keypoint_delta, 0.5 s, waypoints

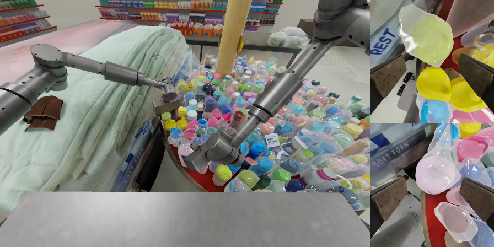R 28 565 301, -39 79 47, 77 0 63, 78. L -119 585 580, -13 97 23, 88 1 47, 78. Base. Head 0 49. Camera 751, 0 75 66, 100 0 0

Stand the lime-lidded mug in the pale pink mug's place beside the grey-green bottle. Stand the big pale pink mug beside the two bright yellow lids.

R498518503500500501501500500 L499514506502498502502500500 B500500500
